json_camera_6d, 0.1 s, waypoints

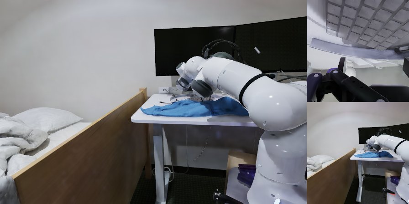R 427 -83 1292, 70 53 48, -56 -2 83, 88. Camera 300, -5 -97 -24
{"arm": {"position": [0.427, -0.083, 1.292], "rotation": [-0.448, 0.848, -0.282, -0.557, -0.017, 0.831], "gripper": 0.088}}

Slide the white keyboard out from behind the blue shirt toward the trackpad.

{"arm": {"position": [0.419, -0.066, 1.301], "rotation": [-0.460, 0.837, -0.295, -0.573, -0.026, 0.819], "gripper": 0.088}}
